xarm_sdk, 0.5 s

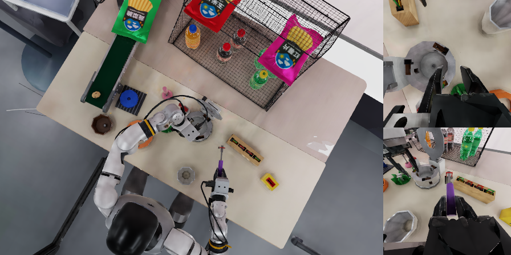R 263 -167 121, 79 32 -53, 37 -93 0, 16. L 337 12 74, -16 -44 -88, -94 35 0, 33. Camera 263 -42 1268, 8 4 -100, 47 -88 0
right.set_servo_cartesian([263.5, -167.1, 120.9, 179.8, -58.3, 22.1])
right.set_gripper_position(165)
left.set_servo_cartesian([337.5, 12.0, 73.9, -179.7, -27.9, -110.5])
left.set_gripper_position(340)

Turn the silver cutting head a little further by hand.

right.set_servo_cartesian([248.7, -278.7, 120.8, 179.9, -59.0, -3.6])
right.set_gripper_position(0)
left.set_servo_cartesian([337.3, 12.0, 73.7, -179.8, -27.9, -110.5])
left.set_gripper_position(347)
